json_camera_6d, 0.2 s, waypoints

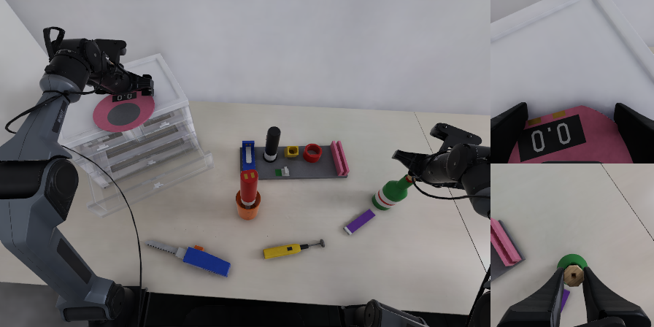R 434 23 595, 28 11 96, 83 47 -29, 19. L -316 -205 671, 0 0 100, 100 3 0, 94. Camera 709, 1 -53 -85
{"right": {"position": [0.434, 0.023, 0.595], "rotation": [0.481, -0.876, -0.040, 0.833, 0.470, -0.293], "gripper": 0.019}, "left": {"position": [-0.316, -0.205, 0.671], "rotation": [0.030, -1.000, 0.001, 1.000, 0.030, 0.003], "gripper": 0.094}}

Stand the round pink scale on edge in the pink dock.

{"right": {"position": [0.434, 0.023, 0.595], "rotation": [0.481, -0.876, -0.038, 0.832, 0.470, -0.294], "gripper": 0.000}, "left": {"position": [-0.315, -0.194, 0.671], "rotation": [0.026, -0.999, 0.044, 1.000, 0.026, -0.004], "gripper": 0.094}}
